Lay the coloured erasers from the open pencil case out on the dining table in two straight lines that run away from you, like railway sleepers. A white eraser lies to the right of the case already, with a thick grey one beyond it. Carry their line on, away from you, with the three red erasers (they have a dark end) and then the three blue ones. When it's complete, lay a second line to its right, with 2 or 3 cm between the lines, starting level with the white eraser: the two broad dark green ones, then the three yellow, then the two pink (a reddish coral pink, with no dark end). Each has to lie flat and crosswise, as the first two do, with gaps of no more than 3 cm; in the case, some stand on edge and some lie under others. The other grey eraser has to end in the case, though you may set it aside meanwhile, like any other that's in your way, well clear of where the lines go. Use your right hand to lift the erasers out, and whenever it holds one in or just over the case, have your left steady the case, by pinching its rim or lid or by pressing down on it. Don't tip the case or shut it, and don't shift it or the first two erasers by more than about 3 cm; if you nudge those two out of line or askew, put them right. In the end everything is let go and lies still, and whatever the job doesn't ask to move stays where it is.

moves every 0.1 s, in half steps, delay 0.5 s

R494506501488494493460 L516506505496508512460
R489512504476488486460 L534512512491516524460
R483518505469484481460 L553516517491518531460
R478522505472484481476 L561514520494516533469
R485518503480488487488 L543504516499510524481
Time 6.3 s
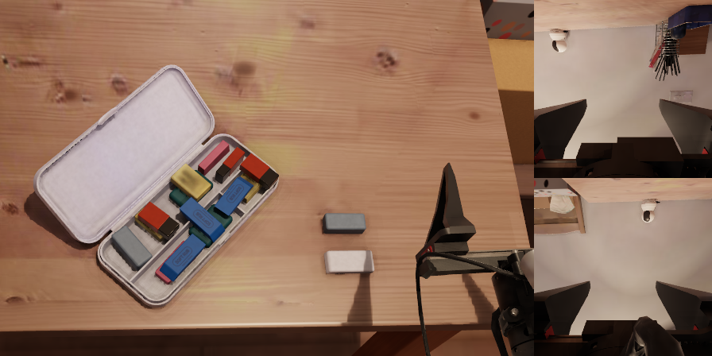C561 R569630322489503599401497489088 L425635315500507600400496500088

R485518503480490487500 L539504518501508521493
R483520505478488485500 L552510521499510524500
R485518506481490485500 L551506520498510522500
R486518504481490485500 L549502521501510521500
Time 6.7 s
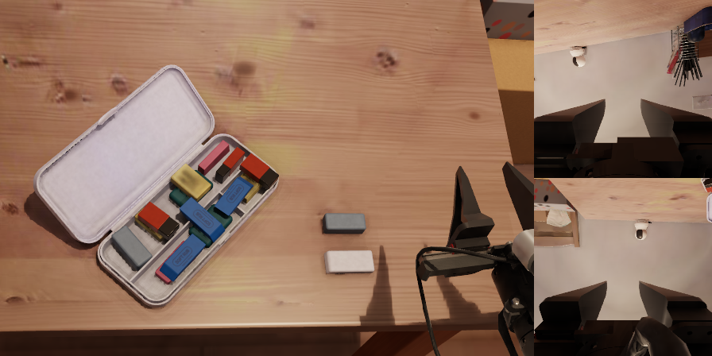C561 R566635323482524595402504480033 L436641318512517598403479516027

R485520506478488485500 L557506525500512523500
R488518506480490487500 L552508521500512520500
R485518506480490487500 L552506521501510518500
R482520506478488485500 L558512523498512522500
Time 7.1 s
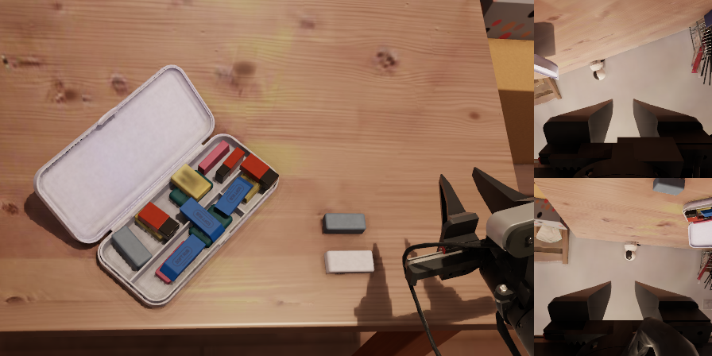C561 R563639323478537590404509473031 L445645320517524596409467524024

R488518506483490486500 L551510520497512520500
R488518506481490485500 L552512521497512520500
R487520507477490484500 L559522521494514523500
R488518506480492487500 L552522518495512522500
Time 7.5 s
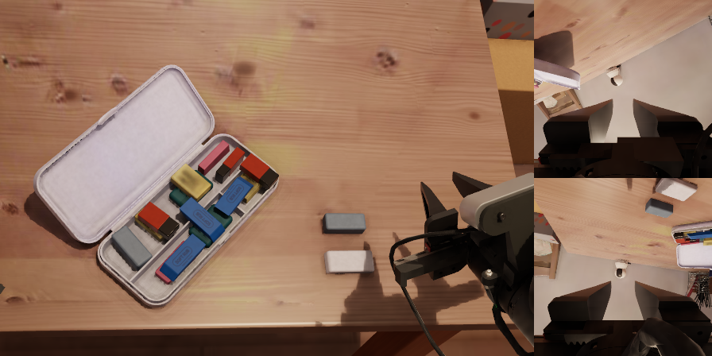C561 R560643324475551582407512464031 L455648323521529593417456533024

R485524506478490485500 L543520516494514523500
R484528508475486483500 L542522515493516528500
R489518507483490486500 L528518509494512521500
R488518506480490487500 L512512501497506510500
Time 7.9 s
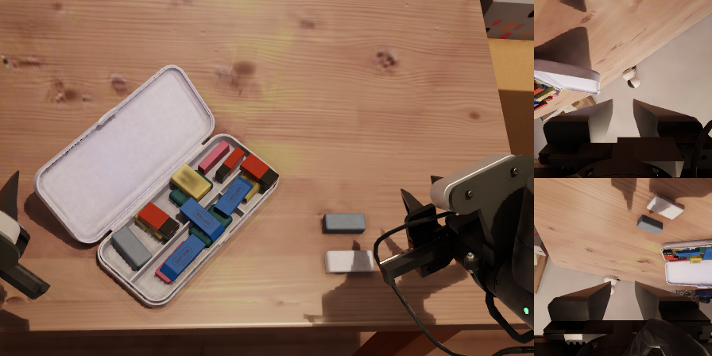C561 R557647324474565572412514456031 L466652327526536590427446543024

R485522506477488484500 L502504501
R488520506481490488500
R492518504483492489500
R491516505483492489500
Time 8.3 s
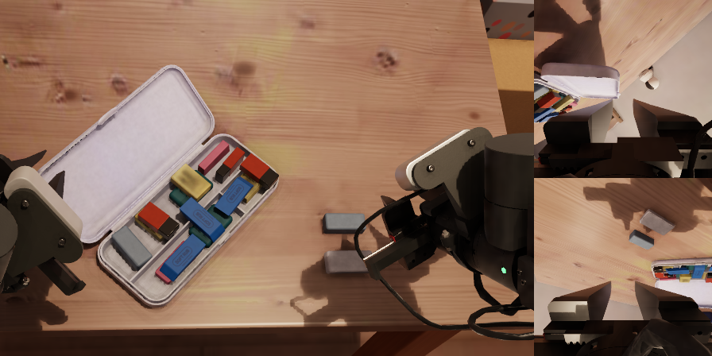C561 R554653325476578558417515446031 L474656329528543586440438551024

R491516505486492489500
R492514504487494490500
R495506503492496494500
R495506503488494493500
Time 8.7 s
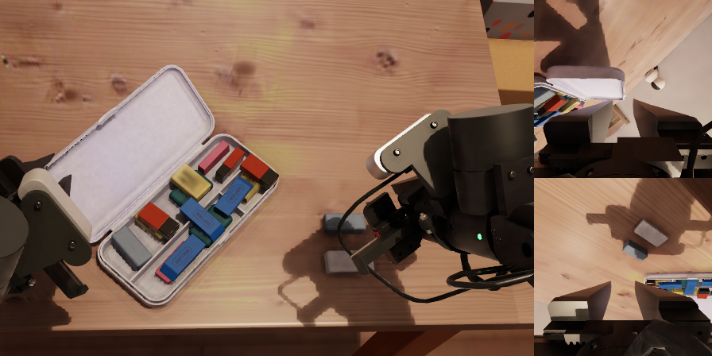C561 R552656325479585548421514440031 L474656329528544586441438551024

R495510503485492490500
R493512502481492488500
R496510499485492490500
R500504500492496494500
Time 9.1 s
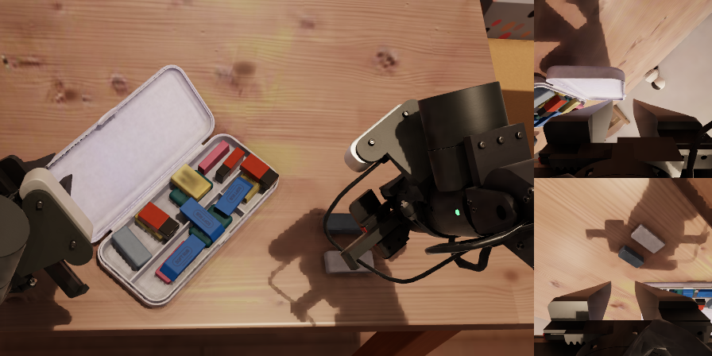C561 R550659326482590539425513436031 L474656329528544586441438551024

hold
hold
hold
hold
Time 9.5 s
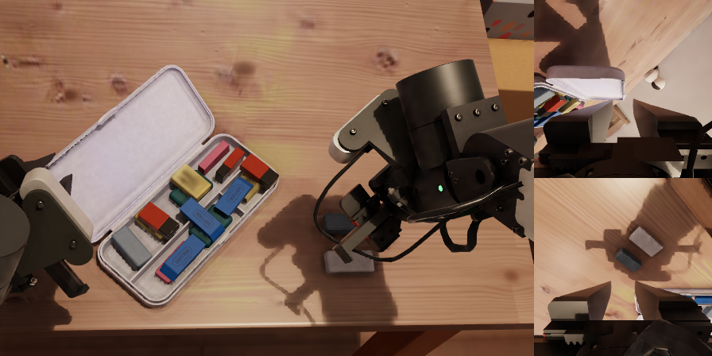C561 R549661326485595529429510430031 L474656329528544586441438551024

hold
hold
hold
hold
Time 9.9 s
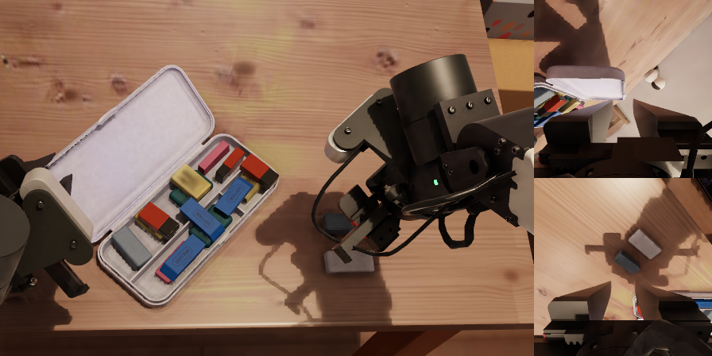C561 R549661326486595528429510430031 L474656329528544586441438551024

L498508509
L497514513
L499514514
L500506510
L500506510
L500508510
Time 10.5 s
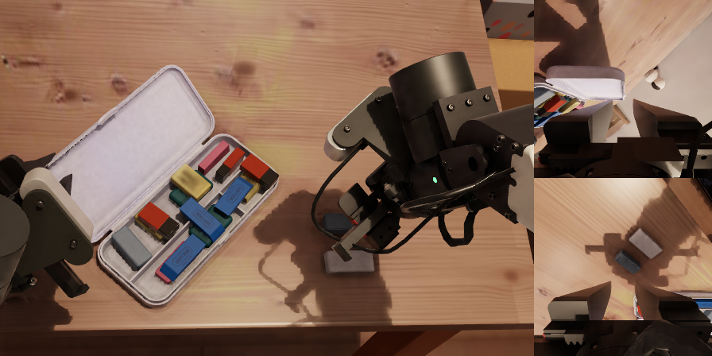C561 R549661326486595528429511430031 L474657330527544586441438551024

L501510511
L501506508
L501502506
L501502506
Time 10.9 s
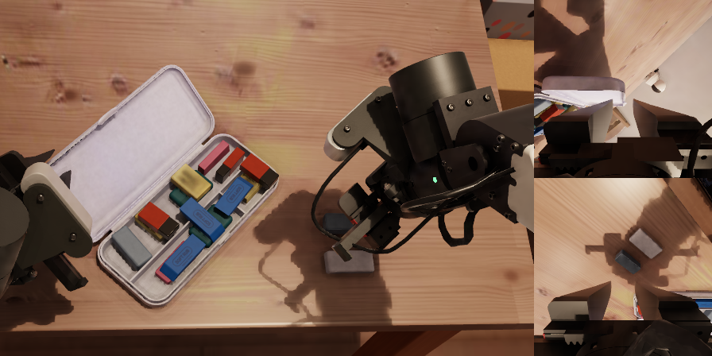C561 R549661326486595528429511430031 L473659332527544586441438551024

L500502503
hold
L501500498500500500476
L501502498499500502476
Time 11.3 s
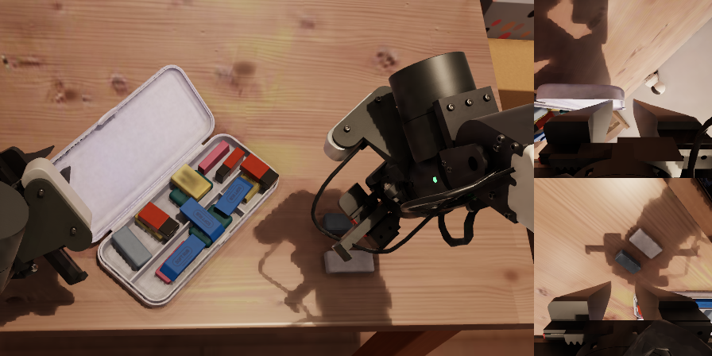C561 R549661326486595528429511430031 L473660334527544586440438551024

L501502498499500502489
hold
hold
hold
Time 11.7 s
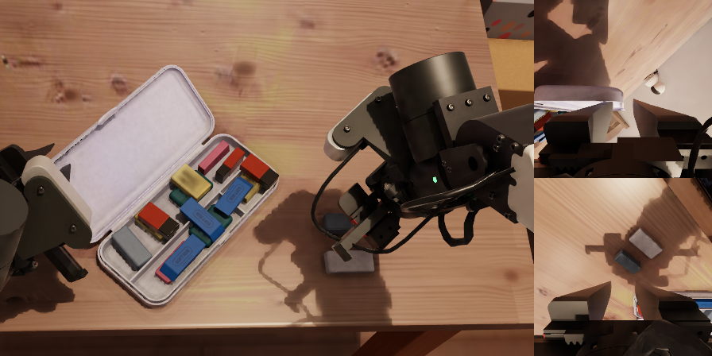C561 R549661326486595528429511430031 L473661334527544586440438551011

hold
hold
hold
hold
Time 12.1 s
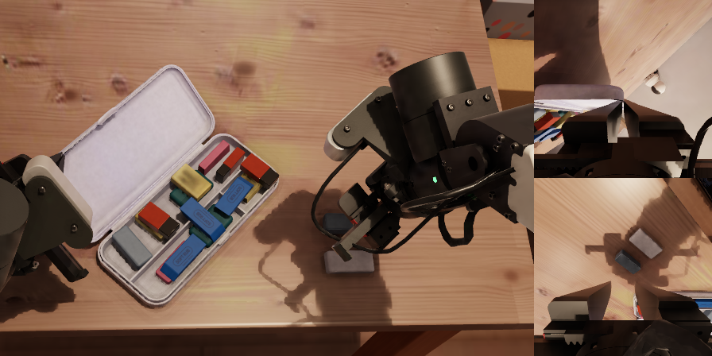C561 R549661326486595528429511430031 L473661334527544586441437551002

R479502511491496495500
R458502521485492490500
R441504527482492491500
R438508527482496491500
R439508526485498490500
R439512526483496489500
R441516527483496489500
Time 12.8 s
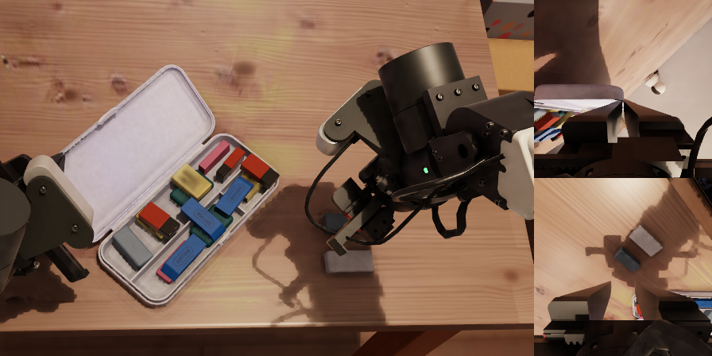C561 R544661329489597522433509426031 L473661334527544586441437551002

R455516518485496490500
R470520509482496491500
R479526507479494488500
R490530500485496490500
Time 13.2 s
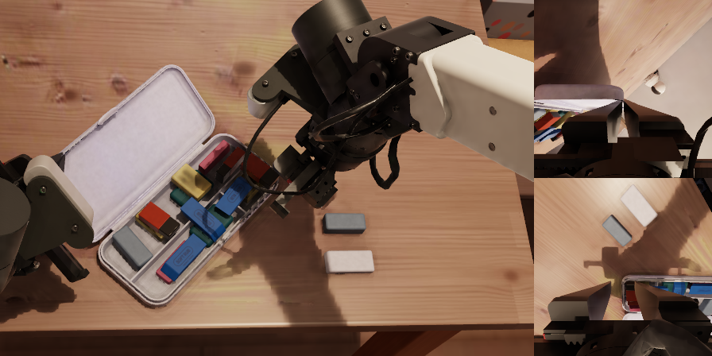C561 R532662335493599514436506423031 L473661334527544586441437551002

R499526492491498495500
R502520494
R502524497
R501524498
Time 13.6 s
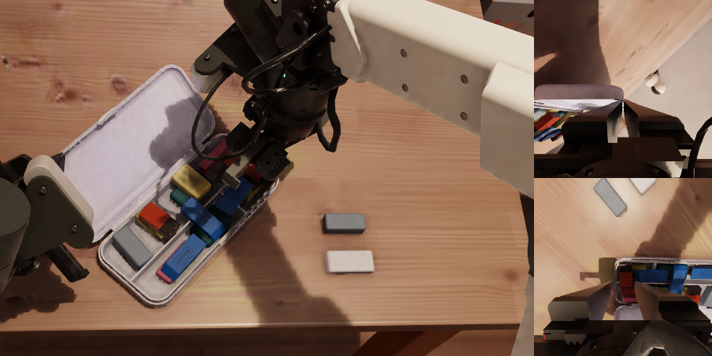C561 R524665340499600504439502421031 L473661334527544586441437551002

R501520498
R501512498498500499479
R501506498498500499479
R501504498498500499489
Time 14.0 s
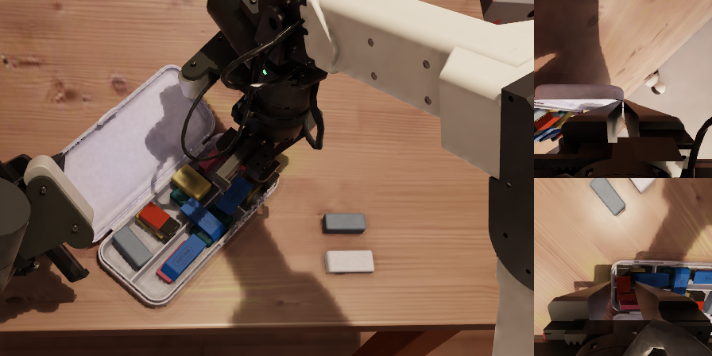C561 R524669339501600501440501420031 L473661334527544586441437551002

R500502497497500500492
R500492497497500500492
R501482498498500499492
R502466497
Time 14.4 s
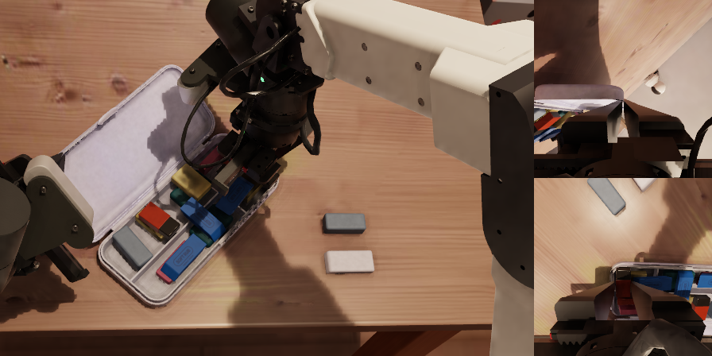C561 R524671339501600501440501420019 L473661334527544586441437551002

R504452495
R501466496
R502486494
R502500494
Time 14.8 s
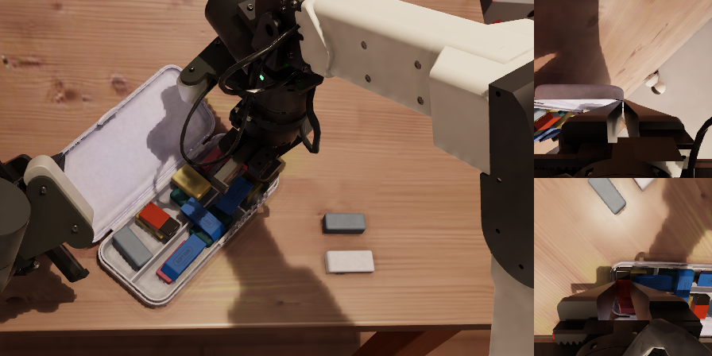C561 R524669339501600500440501420019 L473661334527544586441437551002

R502500497
hold
hold
hold
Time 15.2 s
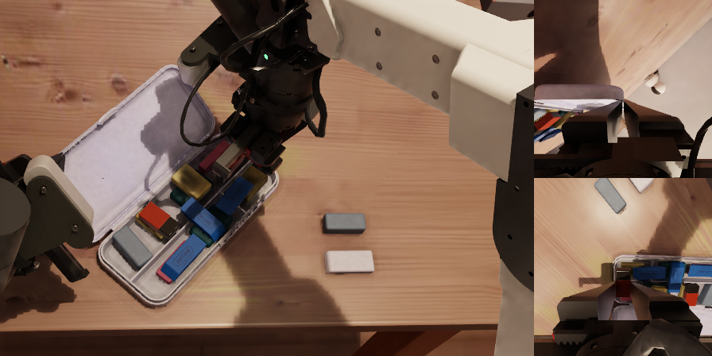C561 R524663339501600501440501420019 L473661334527544586441437551002

hold
hold
R512496497500484500490
R527492495500468500490
R549496493500456500490
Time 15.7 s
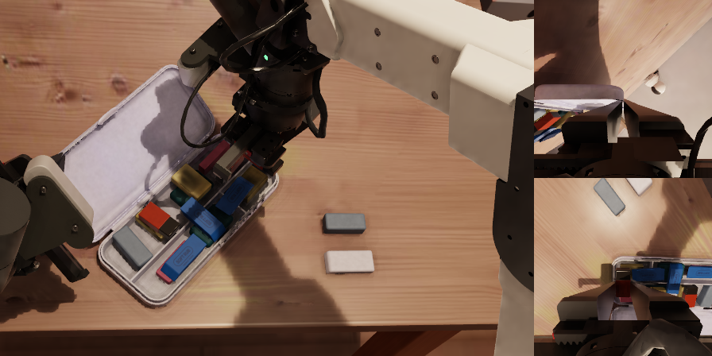C561 R524663339501600500440501420019 L473661334527544586441437551002

R563504491502454501490
R570514489502452501490
R570518492502452501490
R562526493502450501490
R549528496502454501490
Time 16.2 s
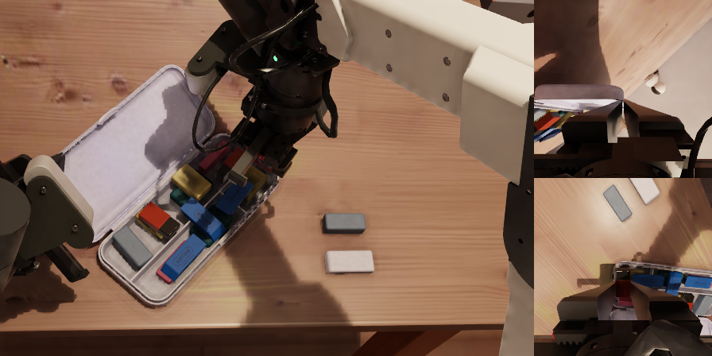C561 R529663338502600500453500412019 L473661334527544586441437551002

R528520499502468501490
R516520502503466502490
R512524501503460502490
R507526501502472501490
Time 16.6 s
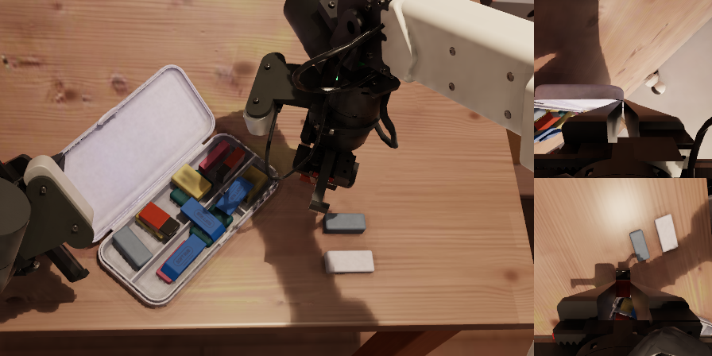C561 R543666335502600499479500402019 L473661334527544586441437551002

R502524501502486501490
R499518502
R500514500
R500514500
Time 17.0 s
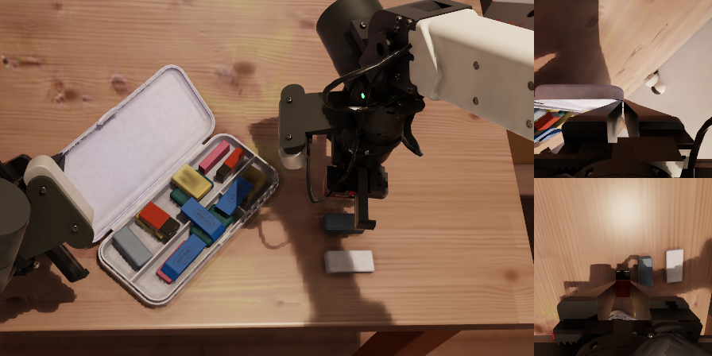C561 R548671335501600501504501400019 L473661334527544586441437551002

R501510498499500502514
R500504500499500502509
R500506497499500502505
R500512497
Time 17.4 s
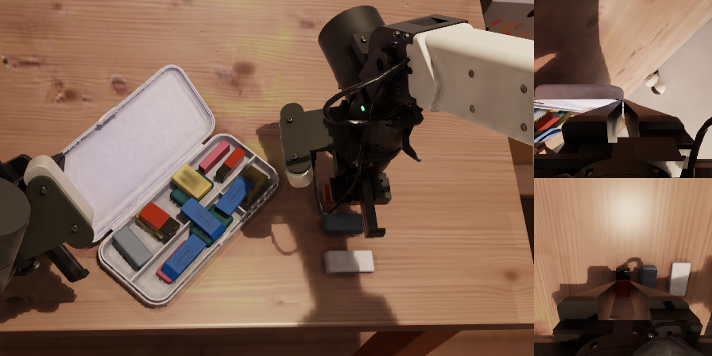C561 R548674335501600501508501400019 L473661334527544586441437551002

R498518499
R498512499
R498506499
R500506497
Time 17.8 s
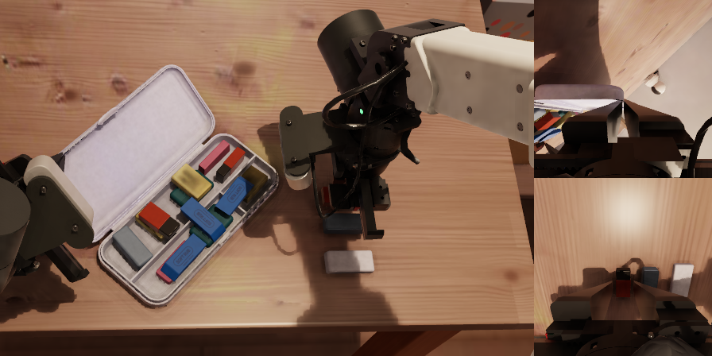C561 R548675335501600501507501400027 L473661334527544586441437551002

R500506497
R500506497
R500506497
R500506497
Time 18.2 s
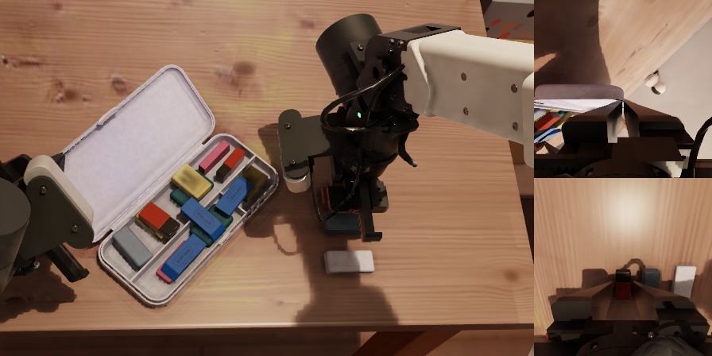C561 R548676335501600501508501400027 L473661334527544586441437551002

R500504497
R500504497
R500504497
R500504497
R500504497
R500504497
R500486497
R500468497
R498450499
R498438499
R499454504497510498527
R497470510495522493527
R494486523496530492515
R492490532497532490500
R493494535497532490500
R492494532497532490500
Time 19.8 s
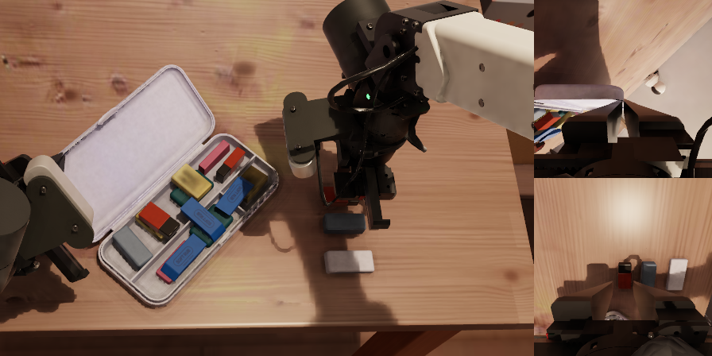C561 R547667337501600501504501400045 L473661334527544586441437551002

R496494518498520493500
R493478525498526493500
R489462543497536490500
R494470531496528492500
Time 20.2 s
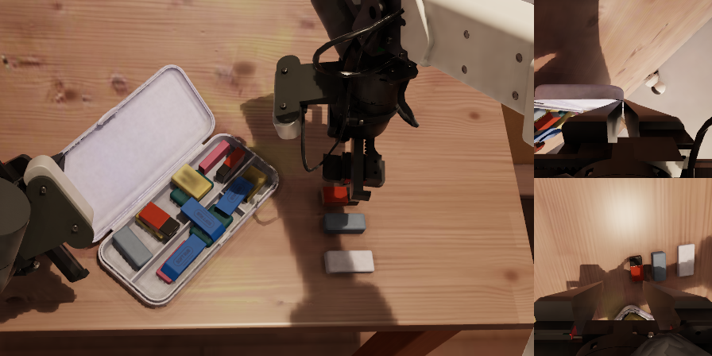C561 R545666343506600499486500401053 L473661334527544586441437551002

R502488501495512493500
R505496491495504496500
R502494497
R501494498
